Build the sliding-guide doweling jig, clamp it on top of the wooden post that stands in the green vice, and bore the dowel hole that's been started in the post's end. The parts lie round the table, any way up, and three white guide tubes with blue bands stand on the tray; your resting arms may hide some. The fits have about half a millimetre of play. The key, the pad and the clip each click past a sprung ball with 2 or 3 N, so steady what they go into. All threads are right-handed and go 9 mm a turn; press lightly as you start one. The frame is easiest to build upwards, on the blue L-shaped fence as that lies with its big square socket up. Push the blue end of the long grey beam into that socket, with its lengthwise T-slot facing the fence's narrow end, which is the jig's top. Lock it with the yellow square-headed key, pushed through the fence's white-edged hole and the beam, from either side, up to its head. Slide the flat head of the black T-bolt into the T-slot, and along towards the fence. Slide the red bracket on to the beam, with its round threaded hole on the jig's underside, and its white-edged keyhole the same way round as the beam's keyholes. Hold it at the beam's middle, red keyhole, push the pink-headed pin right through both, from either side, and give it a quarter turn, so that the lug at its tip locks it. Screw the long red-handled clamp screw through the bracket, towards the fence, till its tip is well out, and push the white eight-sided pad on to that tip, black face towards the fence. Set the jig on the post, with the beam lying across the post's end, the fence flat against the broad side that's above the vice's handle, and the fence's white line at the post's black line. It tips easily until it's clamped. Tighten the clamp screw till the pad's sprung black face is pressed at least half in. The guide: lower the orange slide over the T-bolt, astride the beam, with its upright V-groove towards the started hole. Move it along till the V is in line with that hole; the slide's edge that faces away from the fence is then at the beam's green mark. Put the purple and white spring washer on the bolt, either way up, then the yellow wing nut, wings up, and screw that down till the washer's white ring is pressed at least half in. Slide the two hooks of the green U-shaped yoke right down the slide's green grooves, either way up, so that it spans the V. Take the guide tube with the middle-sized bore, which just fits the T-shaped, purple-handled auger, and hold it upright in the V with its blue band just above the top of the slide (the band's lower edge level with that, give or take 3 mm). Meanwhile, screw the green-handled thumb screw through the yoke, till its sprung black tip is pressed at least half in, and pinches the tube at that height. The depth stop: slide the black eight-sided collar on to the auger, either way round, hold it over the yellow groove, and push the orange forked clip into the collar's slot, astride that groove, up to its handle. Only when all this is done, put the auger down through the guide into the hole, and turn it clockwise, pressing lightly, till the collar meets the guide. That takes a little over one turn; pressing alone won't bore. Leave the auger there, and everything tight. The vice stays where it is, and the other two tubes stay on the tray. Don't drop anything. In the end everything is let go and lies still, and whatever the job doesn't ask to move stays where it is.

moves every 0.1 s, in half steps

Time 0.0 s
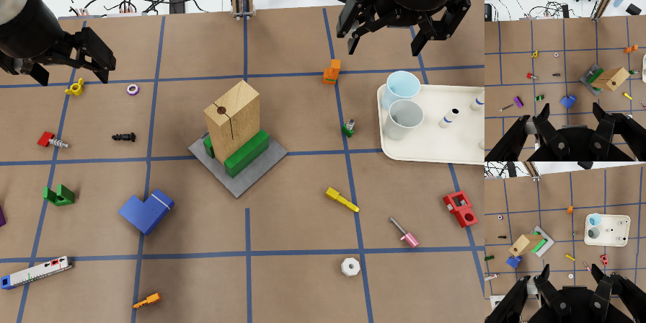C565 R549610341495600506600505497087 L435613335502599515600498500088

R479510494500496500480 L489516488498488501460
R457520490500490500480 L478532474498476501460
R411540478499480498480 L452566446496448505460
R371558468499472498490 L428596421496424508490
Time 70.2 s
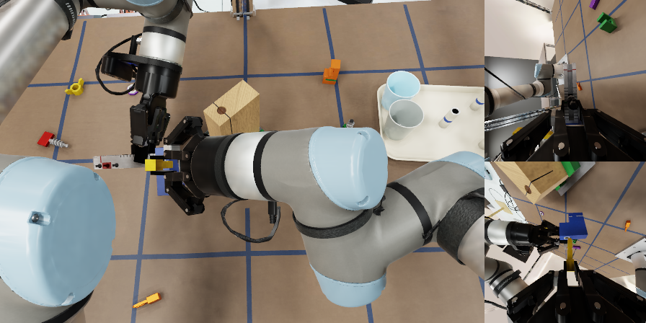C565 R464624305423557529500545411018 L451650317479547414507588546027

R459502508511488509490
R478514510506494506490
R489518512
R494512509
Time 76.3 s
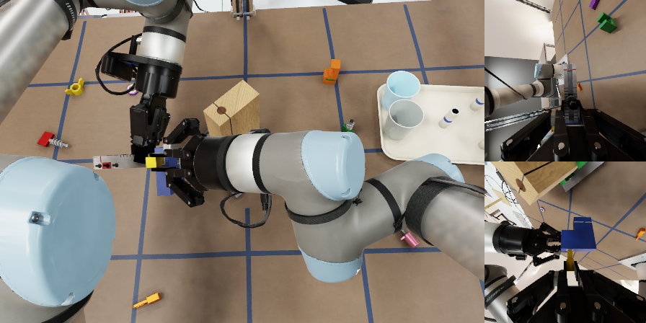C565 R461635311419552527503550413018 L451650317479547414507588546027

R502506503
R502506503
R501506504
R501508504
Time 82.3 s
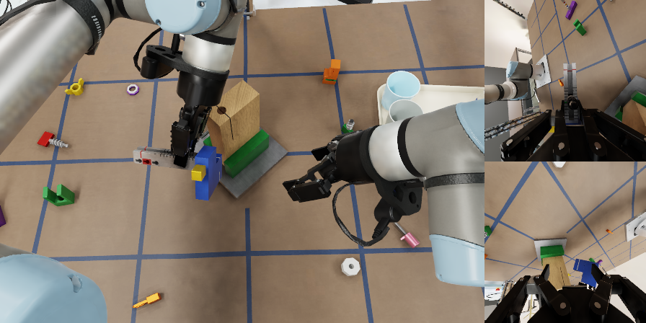C565 R523651312443581518436471429087 L472649317469578447520561577027

R720578498394598503500 L712478494620556468490
R718578499392596504500 L711478492617562459490
R718578499393596506500 L710476490614566451490
R718578499393594509500 L707476490607570441490
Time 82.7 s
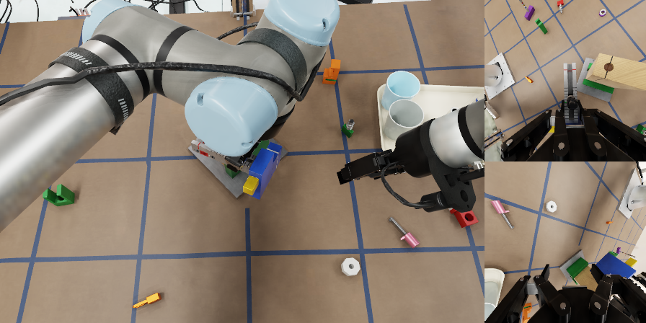C565 R550660312447585503417448479087 L498648317476597498547513587027

R718578499394592510500 L701474489601574435490
R718578499394590510500 L693472487591580428490
R718578499393588513500 L685472485583586423490
R717578502395586515500 L672472484569596420490
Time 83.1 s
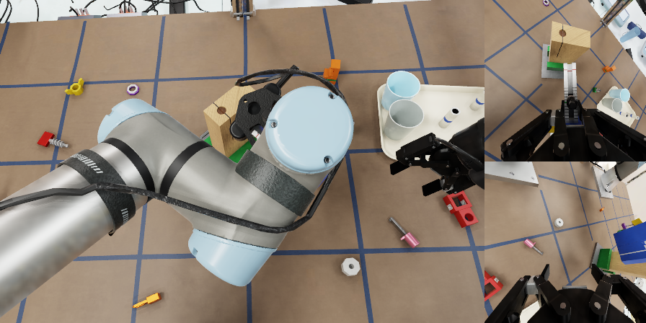C565 R576670312441580487422448535087 L521646317510592538569466564027

R717578502394584518500 L659472483561606419490
R717578502395580519500 L630474483545610427490
R715578502395578522500 L602476487533610435490
R697572501405568523500 L567484489522594454490
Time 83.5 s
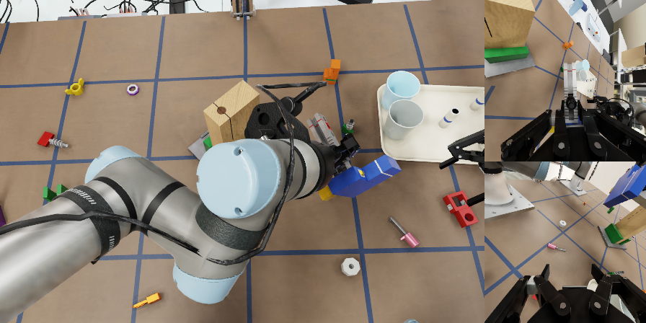C565 R602679313429567477445468577087 L539644315555574539572435522027

R680568500413560524500 L542488491514578467490
R649564500428550521500 L523492494508552480490
R624560499438540519500 L511494498504532488490
R582560496458528513500 L504496499501516494490
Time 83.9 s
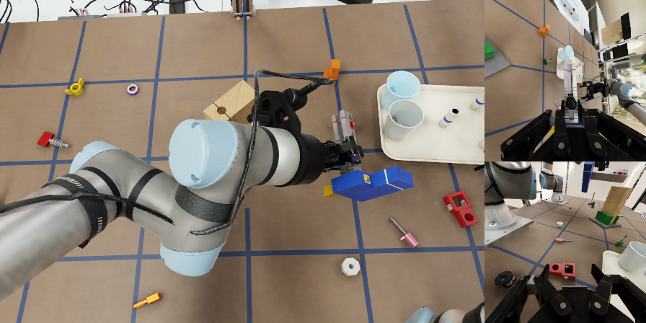C565 R621687313418552475466492594087 L542643314571566526568427501027

R547558495472518509500 L500498500501508497490
R520550494484510506500
R503544493492504503500
R498530497
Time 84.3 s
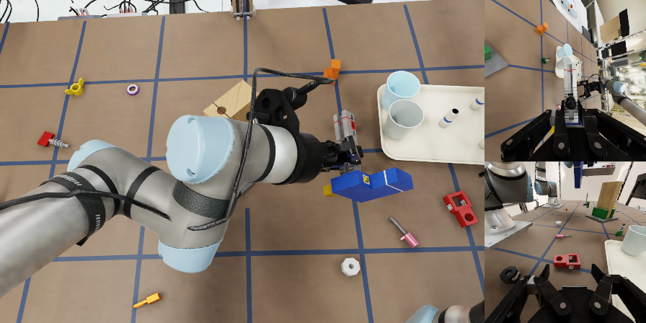C565 R625693313415547475472500596087 L542643314572565525567426499027

R496520498
R496512498
R499506498
hold
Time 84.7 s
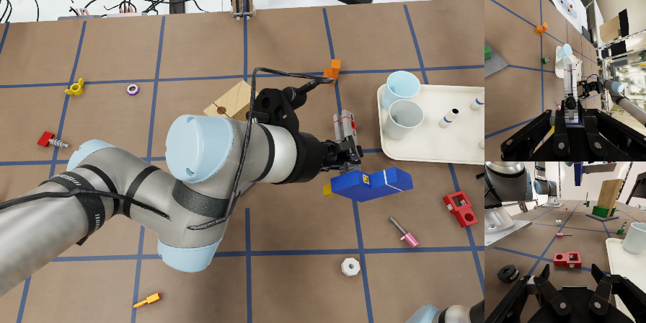C565 R624695312415547475472500596087 L542643314572565525567426499027

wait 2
R490508492
R480514484
R461524478
R445532474
R444530477
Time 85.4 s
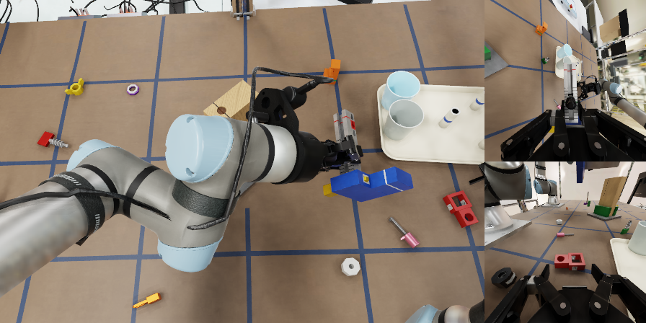C565 R620698310415546475472500596087 L542643314572565525567426499027

R447528482
R459520489
R471514493
R481506496500500500460
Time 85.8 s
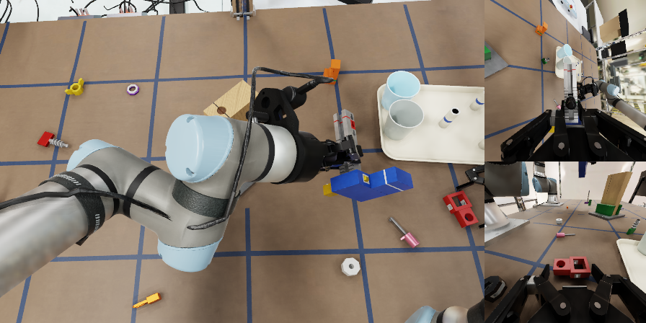C565 R615701308415546475472500596087 L542643314572565525567426499027

R489502498500500500460
R494500499500500500460
hold
R498498501500500500460
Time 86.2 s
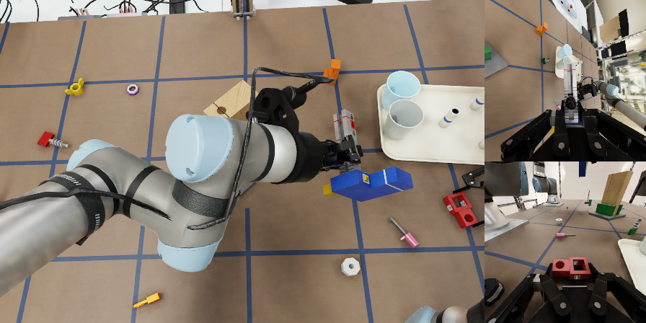C565 R614701308415546475472500596075 L542643314572565525567426499027

R498498501500500500460
R499498503500500500460
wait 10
R499488498
R499476498
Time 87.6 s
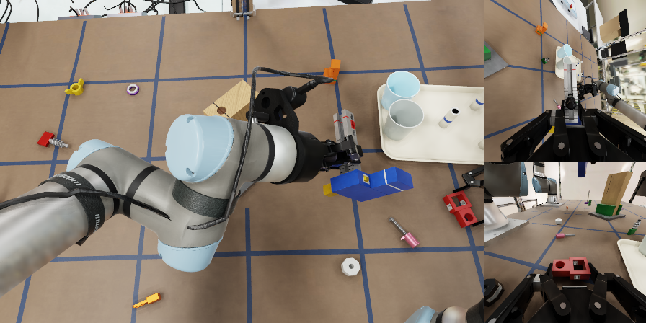C565 R614701308415546475472500596075 L542643314572565525567426499027

R499442498
R500410500
R487394509512496489490
R472388516524492482490
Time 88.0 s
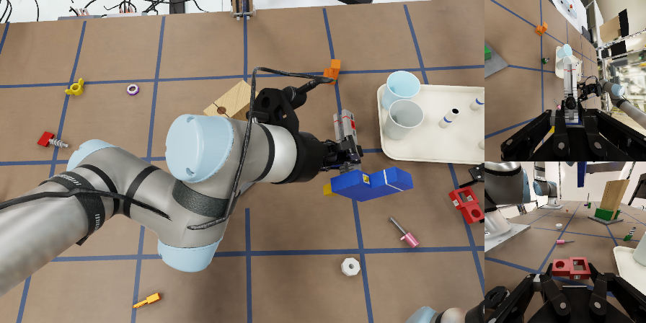C565 R614692308416548475471499596075 L542643314572565525567426499027

R435392536544484468490
R401396554559478459490
R368400573576472452490
R344400587588468449490
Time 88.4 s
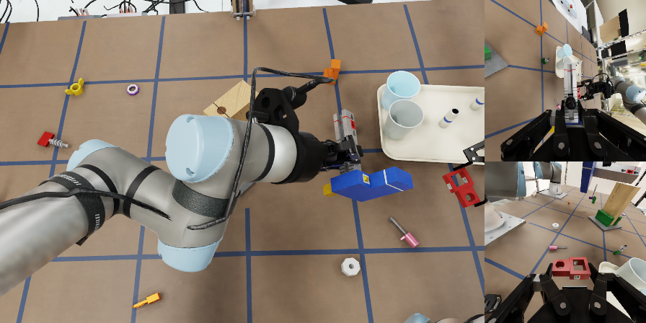C565 R604679315426565481462484591075 L542643314572565525567426499027

R328400595599464451490
R318400602606460454490
R315398604609456459490
R310396604612454462490
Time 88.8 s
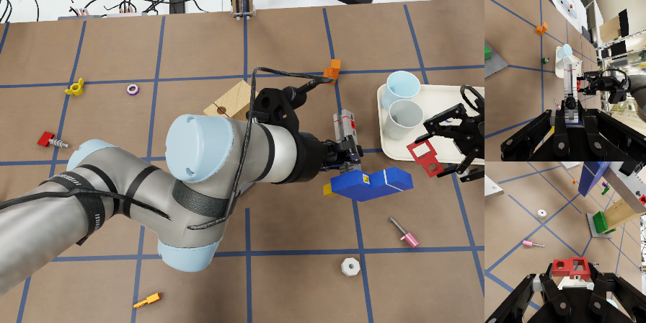C565 R583668327443582503443458571075 L542643314572565525567426499027

R312396603613452468490
R312396601612450474490
R329404590604454479490
R345412577593456484490
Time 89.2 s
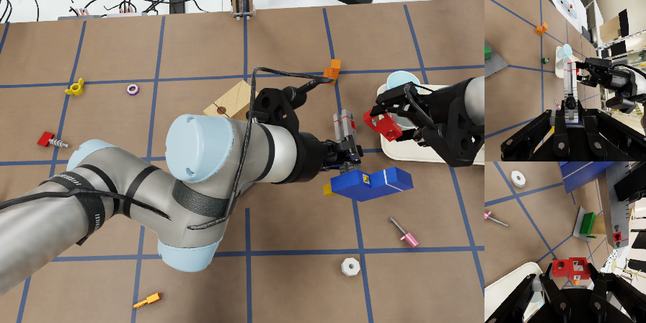C565 R561656340450581531426441534075 L542643314572565525567426499027

R370426557577462490490
R391438541564468491490
R418456514543478496490
R441472491527486497490
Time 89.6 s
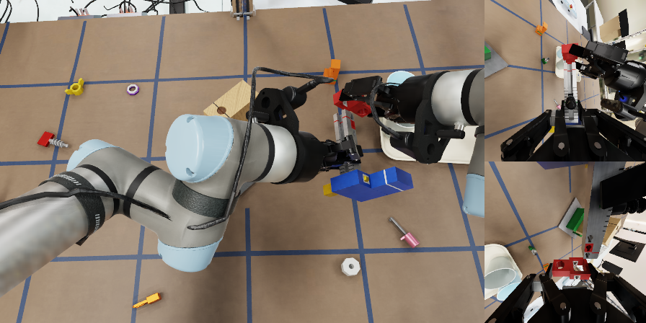C565 R547648345448572545421439506075 L542643314572565525567426499027

R464484478513492498490
R481492474507496500490
R490496481
R496500486
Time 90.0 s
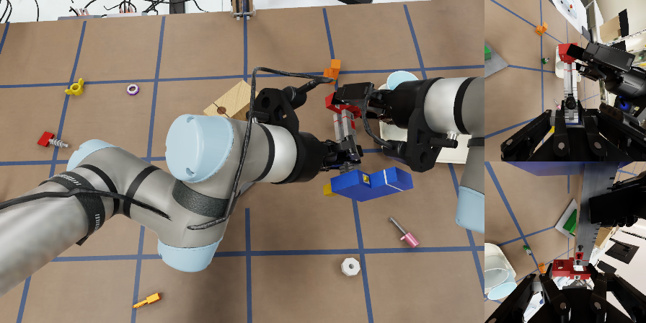C565 R544646343447570547421439502075 L542643314572565525567426499027

R497500492
R499500496
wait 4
R501502497
R502502496
R503502493
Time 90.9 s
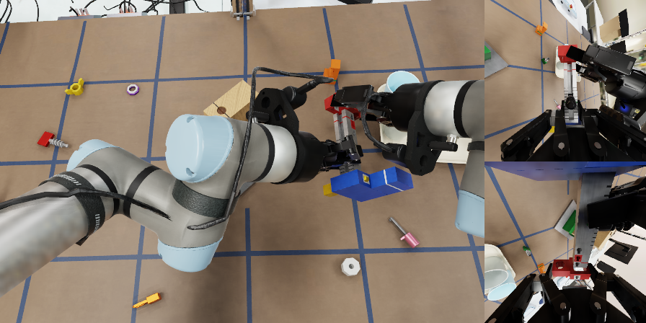C565 R544646342447570547421439501075 L542643314572565525567426499027

R503502493499500503490
R503502493
R503500493501498504490
R503500493
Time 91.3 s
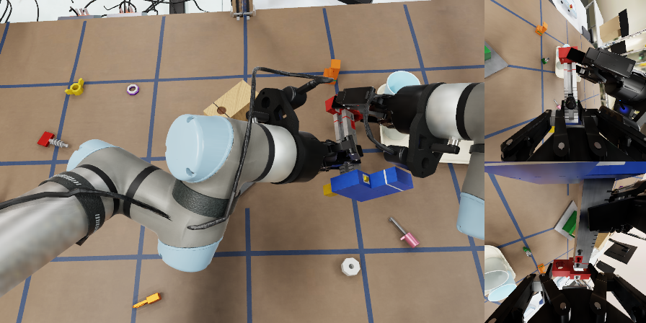C565 R544646341446569547422438501075 L542643314572565525567426499027

R502500492
R502500492501498504490
R502500492
R502500492
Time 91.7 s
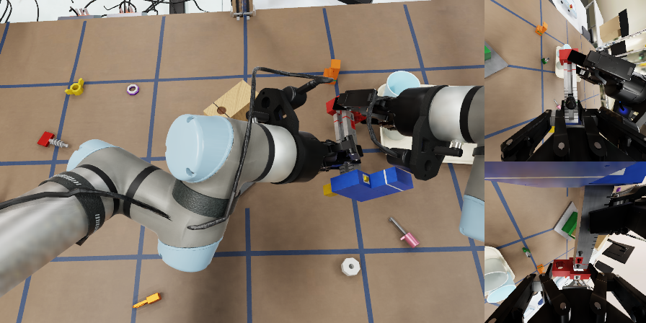C565 R544646340444568547423437500075 L542643314572565525567426499027

R502500492
R501502494
R501502494
R501502494
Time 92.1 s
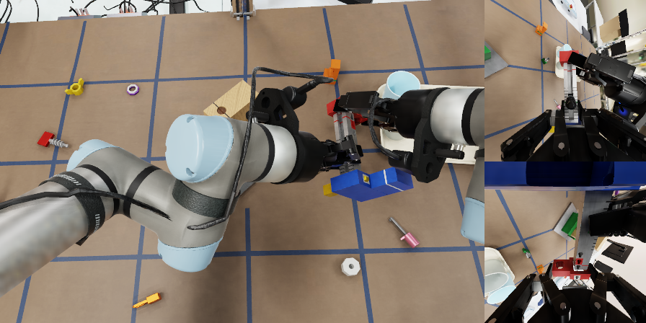C565 R544646339444568547423436500075 L542643314572565525567426499027

R501500494
R500500493
R500500493
R500500493
